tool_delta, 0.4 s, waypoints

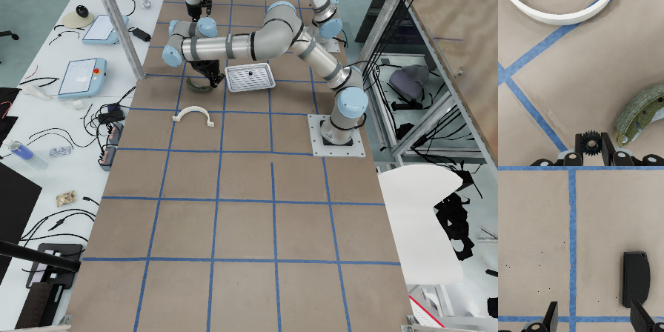R -250 893 1336, 1 100 0, 0 0 -100, 70. L -143 929 984, 0 100 0, -82 0 58, 21. Camera 1007, 3 87 48, 100 -4 0

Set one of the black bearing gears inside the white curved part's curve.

R500500500 L670482518500500500479
